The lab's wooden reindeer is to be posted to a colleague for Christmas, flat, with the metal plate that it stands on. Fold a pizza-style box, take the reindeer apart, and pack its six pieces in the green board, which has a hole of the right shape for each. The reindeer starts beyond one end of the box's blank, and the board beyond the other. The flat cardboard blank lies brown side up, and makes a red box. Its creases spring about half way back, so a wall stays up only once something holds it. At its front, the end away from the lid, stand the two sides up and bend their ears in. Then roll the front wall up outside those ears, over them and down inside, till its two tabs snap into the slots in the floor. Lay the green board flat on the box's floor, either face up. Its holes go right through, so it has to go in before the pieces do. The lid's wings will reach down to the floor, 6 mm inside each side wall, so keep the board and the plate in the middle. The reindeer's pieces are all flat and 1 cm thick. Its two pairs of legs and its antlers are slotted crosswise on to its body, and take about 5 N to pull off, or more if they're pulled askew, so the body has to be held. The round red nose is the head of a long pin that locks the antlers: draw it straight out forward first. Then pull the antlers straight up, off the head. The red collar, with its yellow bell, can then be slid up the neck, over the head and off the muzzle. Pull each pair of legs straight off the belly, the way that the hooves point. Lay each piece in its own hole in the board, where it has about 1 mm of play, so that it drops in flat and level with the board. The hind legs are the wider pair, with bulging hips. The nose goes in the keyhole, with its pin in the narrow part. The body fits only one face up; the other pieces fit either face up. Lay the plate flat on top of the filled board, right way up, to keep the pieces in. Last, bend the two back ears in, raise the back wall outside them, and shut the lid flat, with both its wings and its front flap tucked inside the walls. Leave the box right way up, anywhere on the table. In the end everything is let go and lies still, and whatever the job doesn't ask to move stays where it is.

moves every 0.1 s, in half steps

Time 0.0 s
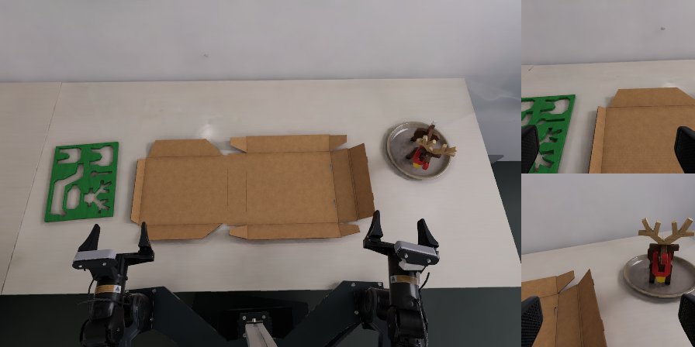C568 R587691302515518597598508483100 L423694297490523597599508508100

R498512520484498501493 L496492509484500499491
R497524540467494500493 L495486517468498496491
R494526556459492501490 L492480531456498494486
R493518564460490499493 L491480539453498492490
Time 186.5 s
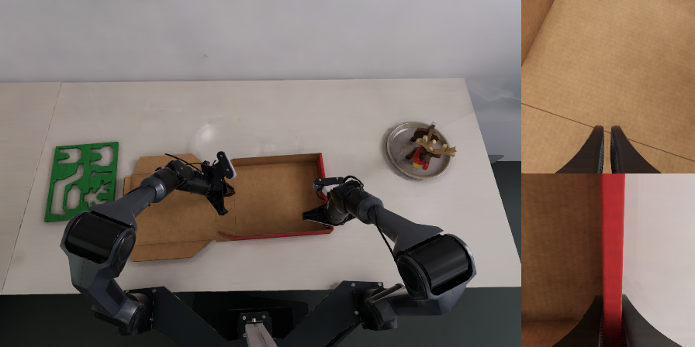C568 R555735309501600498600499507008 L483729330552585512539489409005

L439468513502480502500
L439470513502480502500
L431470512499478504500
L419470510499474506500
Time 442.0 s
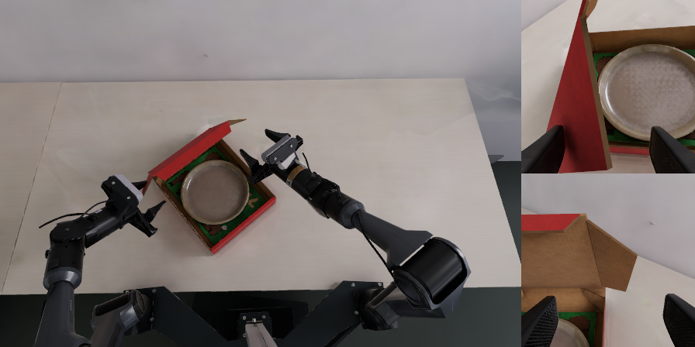C568 R501685348434526571574502568077 L440697318544563564571518432062

L505502497
hold
hold
hold
R486506520
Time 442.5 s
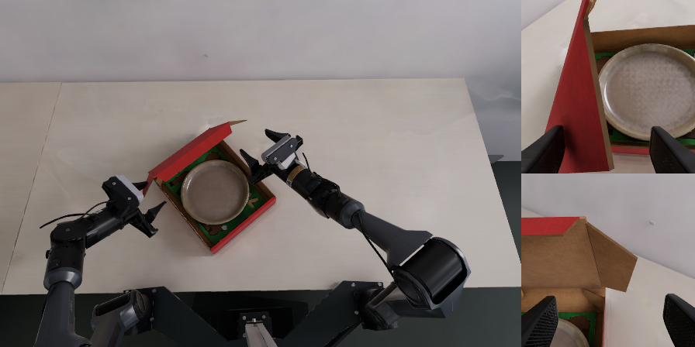C568 R501685349434525571574502568077 L440697317545563563571518432062

R471510539500502500500
R460520554
R457532557496504497500
R460534554496504497500
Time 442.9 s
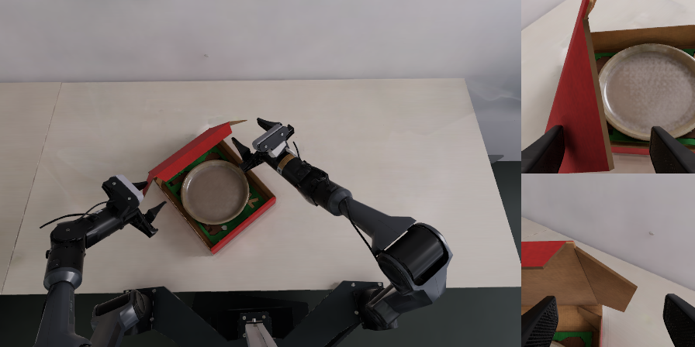C568 R495685357435523572575502567077 L440697317545563563571518432062

R463534548497504495500
R465534538495502495495
R466534531495500495495
R473532513495500495492
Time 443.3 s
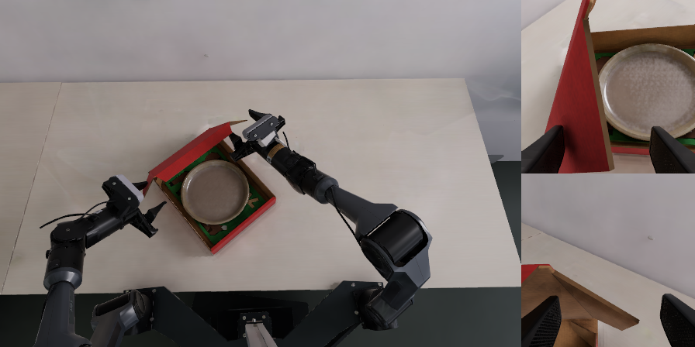C568 R490686364436522573575502566071 L440697317545563563571518432062

R480528500495500495492
R483524491495500495492
R483524491495500495492
R484524489495500495492
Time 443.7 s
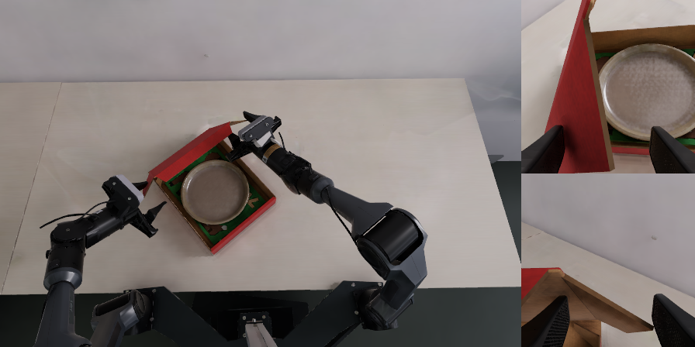C568 R488687364436523573576501566059 L440697317545563563571518432062

R484526485495500495492
R485526483495500495492
R483526481494500497492
R478526474494498497492
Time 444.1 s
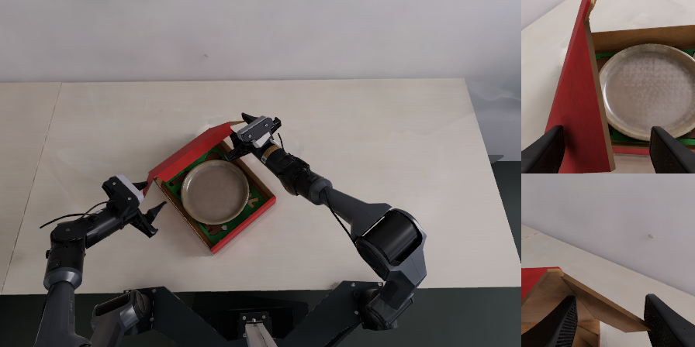C568 R488687364438523575577502563047 L440697317545563563571518432062

R475528469495496495492
R470526464497494495492
R468526462497494495492
R472522464499492496492
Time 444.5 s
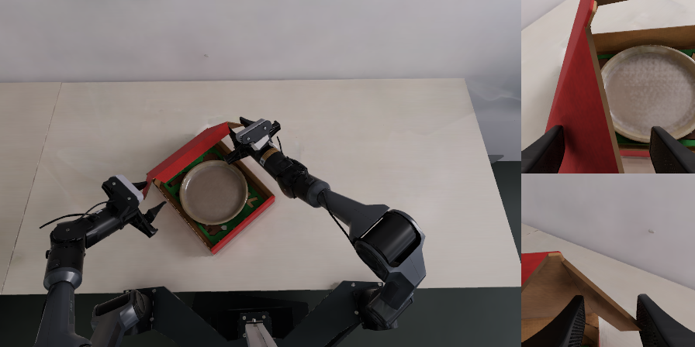C568 R488689362439525575578503562036 L440697317545563563571518432062

R468520462499492496492
R468518462499492496492
R469514466501492496492
R472510473501492496492
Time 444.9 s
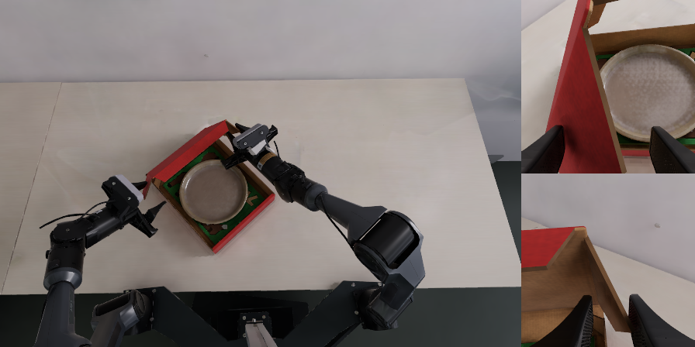C568 R486690360438526574577503563024 L440697317544563564571518432062

R478506478500494498492
R483506483500496498492
R485506483500496498492
R486506485500496498493
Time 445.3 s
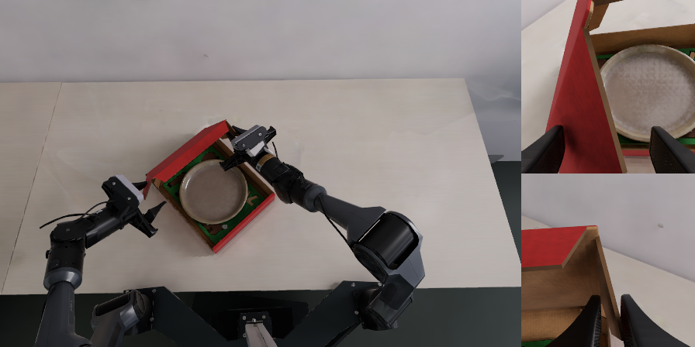C568 R485690359438526574577503564013 L440697317545563563571518432062

R486506485500496498494
R486506485500496498495
R486506485500496498495
R490506488500496498495
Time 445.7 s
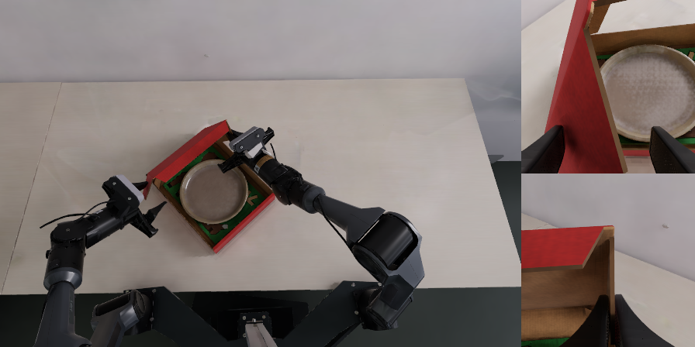C568 R484690358437526573576502565003 L440697317545563563571518432062

R495506493
R495506495
R497506495
R497506495503498496506
R497506495
R497506495
R497506495
R497506495
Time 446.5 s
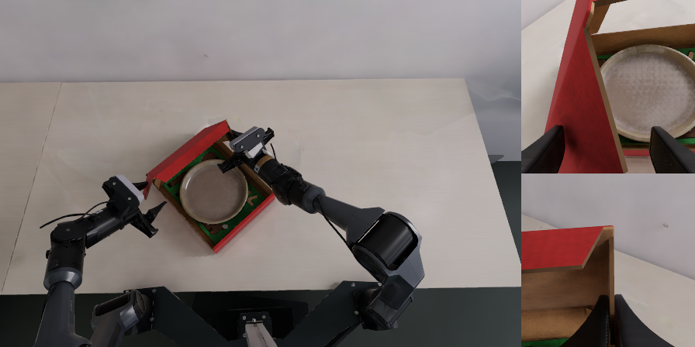C568 R484690358437526573576503564003 L440697317545563563571518432062

R497504495
R497504495
R497504495
R497504495503498496490 L492502490
R497504495 L485504481500496500500
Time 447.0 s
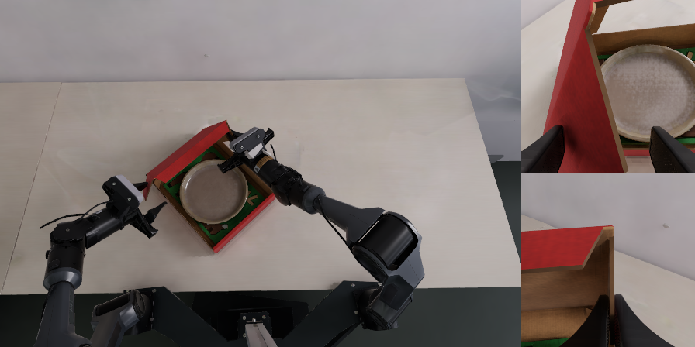C568 R484690357437525573576503565003 L440697317546563563571518431062

R496504497 L494510477
R498504498 L502514478
R498506498 L513516486
R498506500 L520518489
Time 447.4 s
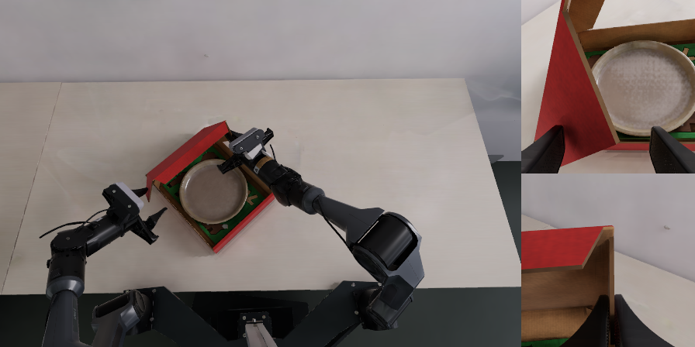C568 R484690357437525573576502565003 L441699314545563564571518432062

R500506500 L527518497
R500506500 L530516501
R500506500 L529512509
R500506500 L526508515
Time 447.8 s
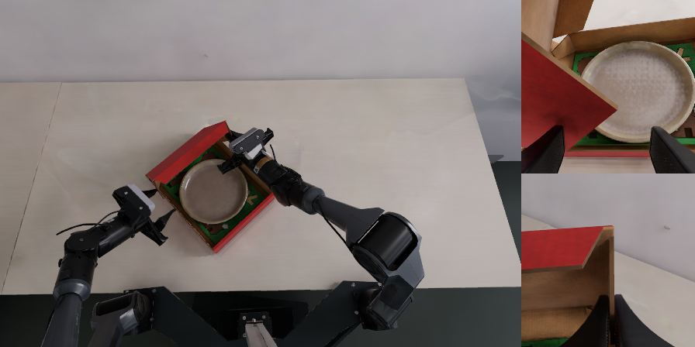C568 R484690357437525573576502565003 L446701314545563563570519431062

R500506500 L521504520
R500506500 L518500524
R500506500 L509498520
R498506500 L499496516
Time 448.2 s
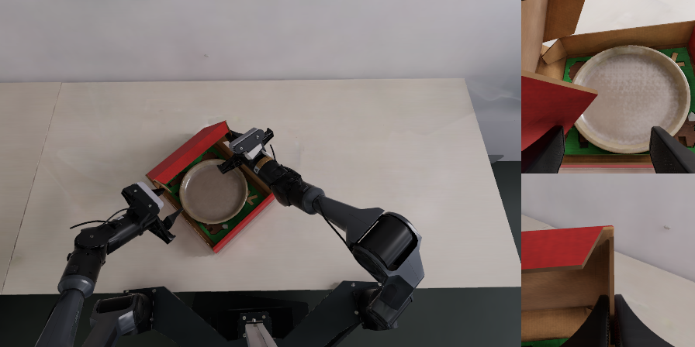C568 R484690357437525573576502565003 L450702315546564562569517430062

R500504500498500498524 L475492504502494500500
R500504500498500498524 L455490490502494500500
R498504500498500502516 L443476492500494502493
R500504500493502505500 L440464497497496506493
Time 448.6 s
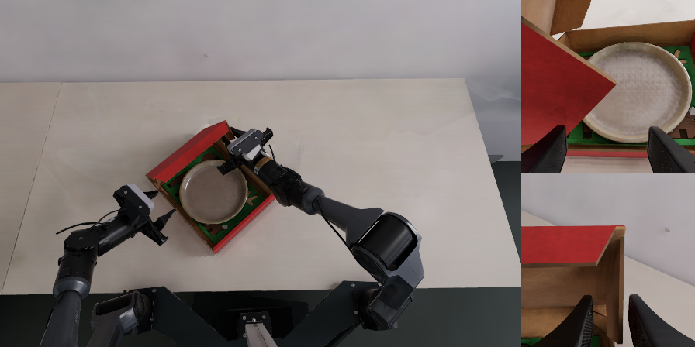C568 R483690357436525573575498566026 L444701313546564561571515431057

R515500486493502505500 L442448520490494508470
R527496472493502505500 L443438536486492510473
R527494474493502505500 L455452535488490508486
R528484470495502507500 L457456537486488508476
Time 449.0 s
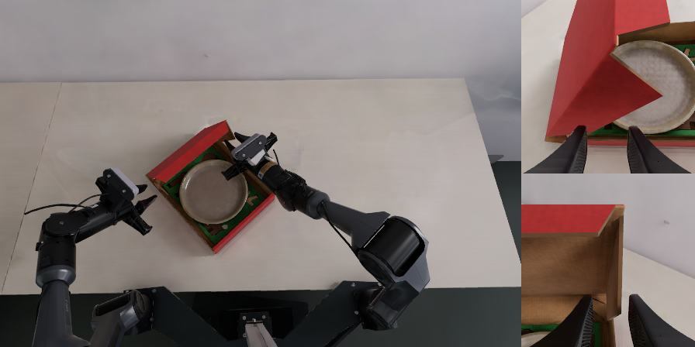C568 R486691353437527572575498566026 L438692317543570558571514431023

R531478465496502509500 L454452541482488507477
R526482470496504509500 L459456535487490506489
R526494458494502509500 L475462540489492506496
R529506442495502507500 L488466547491492506500
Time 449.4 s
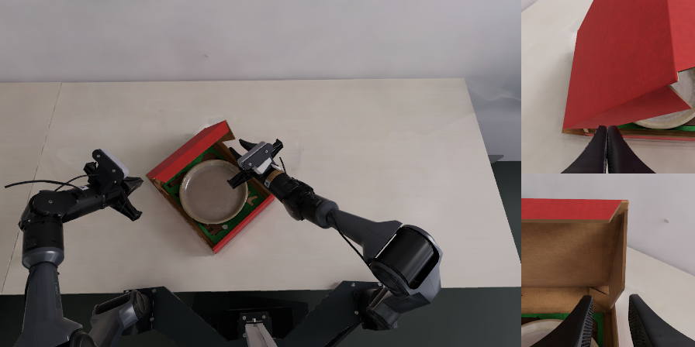C568 R490691347436528572574497567026 L433685322539576553572510432000

R528510446492502509500 L492470545493492505500
R527516442492504509486 L504480543497492504500
R525520441492504509486 L517492540500494502500
R525524439492504509493 L524496539502494502500
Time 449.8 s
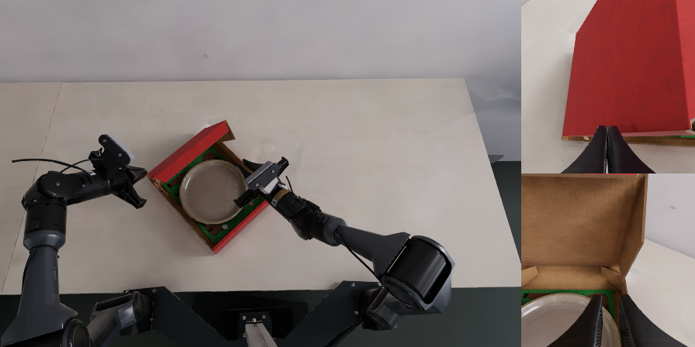C568 R493695336435529570573497569012 L437684326539579548572506431000

R520514459494504509500 L512494535506492503500
R516510466494504509488 L506490536508492503500
R515506470494504509488 L504490535509492504500
R515508470494504509500 L506490536508494503500
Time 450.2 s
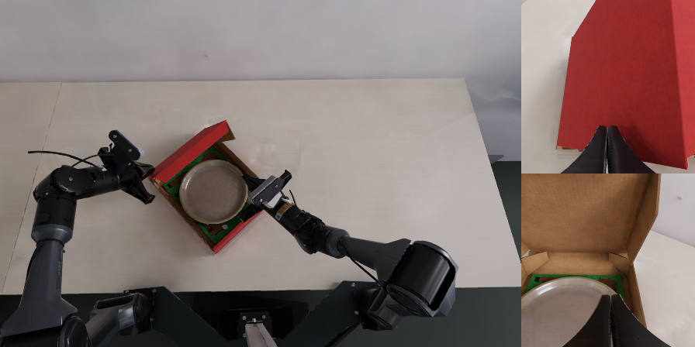C568 R495699329434530569572497570000 L441684329539579547572506431000

R514506476494506509500 L502490535508492503500
R513504482494506509500 L500488533508492503500
R513502486494506509500 L497488530510492502500
R512500488492506509500 L497488528510494502500
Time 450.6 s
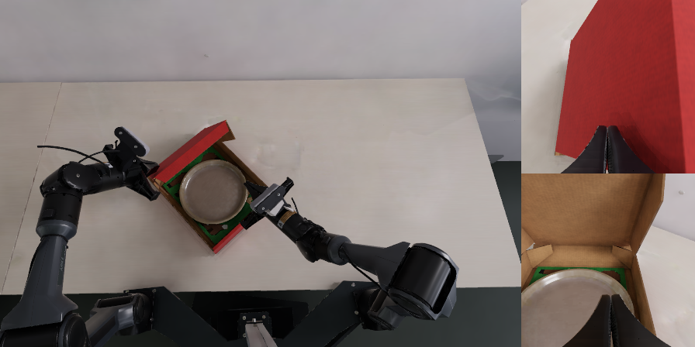C568 R496701325434530569572497570000 L442685331538579547573506431000

R510500488492504509500 L497488528510494502500
R510502488494504509500 L499488528510494502500
R510502490494506509500 L497488528510492502500
R509498494494506509500 L493488527510492502500
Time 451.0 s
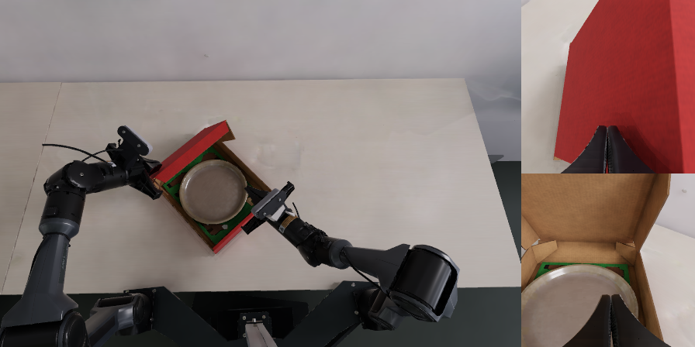C568 R497701323434530569571497570000 L444685331538579547573506431000

R508496499492506509500 L490488525508492501500
R508496503492506509500 L488488522508494503500
R508494503492506509500 L488486522508494503500
R508496503492506509500 L490488521508494501500
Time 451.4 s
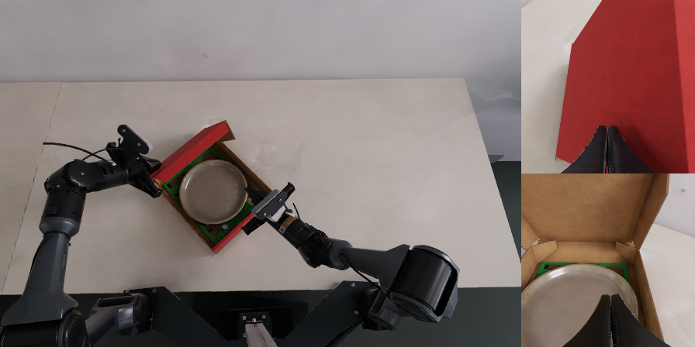C568 R497701322434530569572497570000 L444685332538579548573506432000

R508496503492506509500 L491488519508494501500
R508496503492506509500 L491488519508494501500
R508496503492506509500 L491490519508494501500
R508496503492506509500 L491490519508494501500
R506498503495504507500 L491488519508494501500
R504500501495504505500 L491488519508494501500
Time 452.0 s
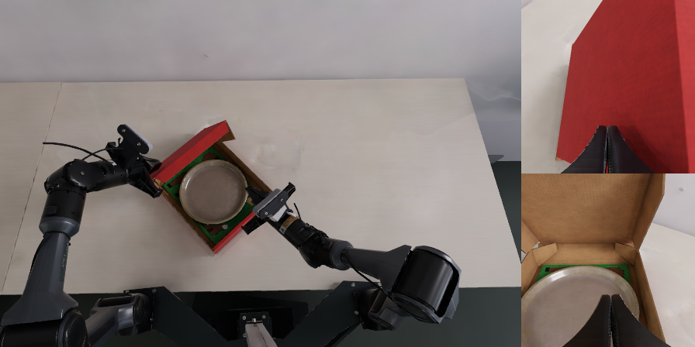C568 R497701322434530569572500569000 L444685332538579548573506432000

L491490519508494501500
L491490519508494501500
L491488519508494501500
L491488519508494501500
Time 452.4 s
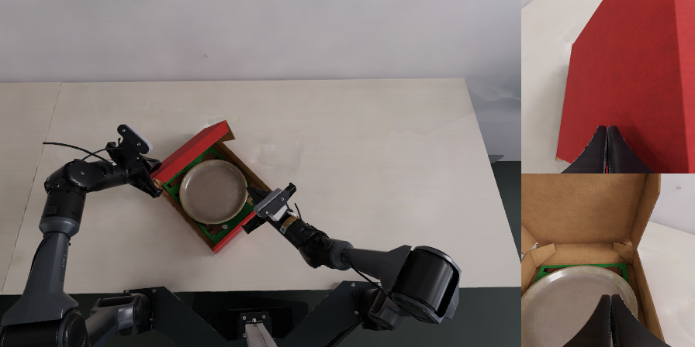C568 R498701323435530570573501568000 L444685332538579548573506432000

L491490519508494501500
R509522483495500495500 L491490519508494501500
R518546465492498490500 L491488519508494501500
R524558456490498488500 L491488519508494501500
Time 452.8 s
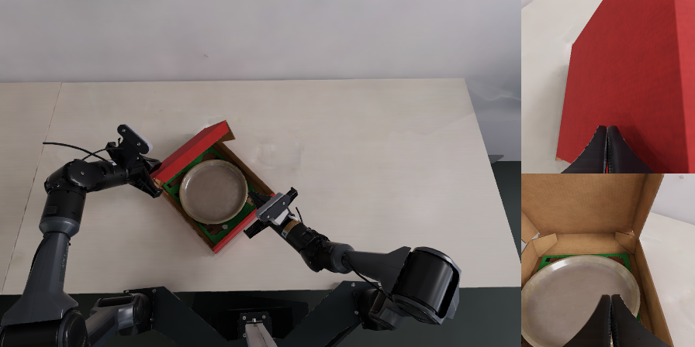C568 R500705319435534568573501568000 L444685332538579548573506432000

R525562452488500488500 L497496508508494501500
R525564452488500488500 L501504496508494501500
R525564454488500488500 L504508491508492501500
R524574458486500487500 L506506491506494501500
